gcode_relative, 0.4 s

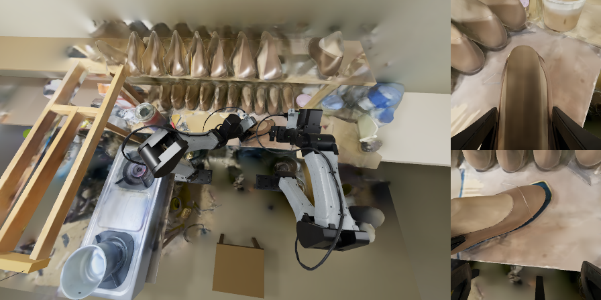R 227 -202 160, 54 15 -83, 9 -99 -11, 98. L 270 -74 97, 48 -74 -48, -84 -55 1, 49. Camera -63 12 718, 30 7 -95, 10 -99 -4

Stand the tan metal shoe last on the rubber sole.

T1 G91 G1 X0.0 Y0.0 Z0.0 A0.0 B0.0 C0.0 S98.0
T2 G91 G1 X-0.1 Y-0.3 Z0.9 A0.1 B0.2 C0.0 S7.0
